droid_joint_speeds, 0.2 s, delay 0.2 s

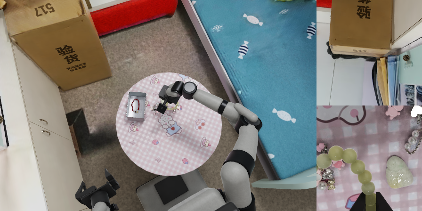R joints -40 45 -44 -93 -29 -4 -79, 497 -179 84, 0 8 -100, 84 54 5, 7. L joints 52 70 126 -142 5 -66 -68, 281 259 378, 78 -1 -62, -3 100 -4, 89. Camera 159 65 1291, 27 -15 -95, -48 -88 0

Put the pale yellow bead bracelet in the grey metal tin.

[-0.03, -0.30, -0.01, 0.04, -0.14, 0.13, 0.04, 1.00, 0.00, 0.00, 0.00, 0.00, 0.00, 0.00, 0.00, 0.01]
